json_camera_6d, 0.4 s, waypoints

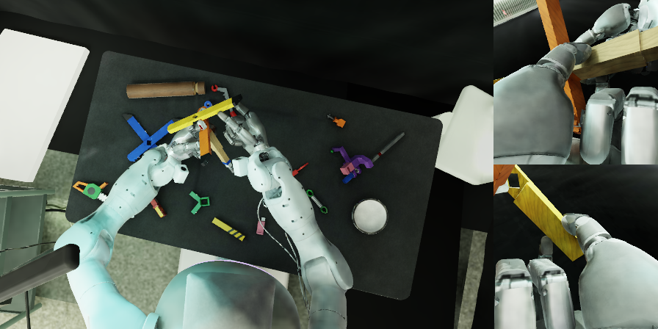R -68 -142 1015, -81 -38 -44, 9 66 -74, 23, tips -48 -81 197, -45 -112 198, -27 -79 96, -7 -82 91, 12 -87 82. L -102 -73 1071, 72 10 -69, 58 -63 52, 15, tips -46 84 191, -49 112 194, -26 78 96, -7 82 92, 11 86 82. Camera 1287, 0 -4 -100
{"right": {"position": [-0.068, -0.142, 1.015], "rotation": [-0.576, 0.643, 0.505, 0.087, 0.663, -0.744], "gripper": 0.023, "thumb": [-0.048, -0.081, 0.197], "index": [-0.045, -0.112, 0.198], "middle": [-0.027, -0.079, 0.096], "ring": [-0.007, -0.082, 0.091], "little": [0.012, -0.087, 0.082]}, "left": {"position": [-0.102, -0.073, 1.071], "rotation": [0.378, 0.770, 0.514, 0.581, -0.629, 0.516], "gripper": 0.015, "thumb": [-0.046, 0.084, 0.191], "index": [-0.049, 0.112, 0.194], "middle": [-0.026, 0.078, 0.096], "ring": [-0.007, 0.082, 0.092], "little": [0.011, 0.086, 0.082]}}

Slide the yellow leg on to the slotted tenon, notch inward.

{"right": {"position": [-0.064, -0.138, 1.020], "rotation": [-0.577, 0.647, 0.499, 0.087, 0.655, -0.750], "gripper": 0.000, "thumb": [-0.048, -0.080, 0.197], "index": [-0.046, -0.112, 0.198], "middle": [-0.027, -0.079, 0.096], "ring": [-0.007, -0.082, 0.091], "little": [0.012, -0.087, 0.082]}, "left": {"position": [-0.102, -0.073, 1.071], "rotation": [0.376, 0.771, 0.514, 0.582, -0.629, 0.516], "gripper": 0.000, "thumb": [-0.046, 0.083, 0.192], "index": [-0.049, 0.112, 0.194], "middle": [-0.026, 0.078, 0.097], "ring": [-0.007, 0.082, 0.092], "little": [0.011, 0.086, 0.082]}}
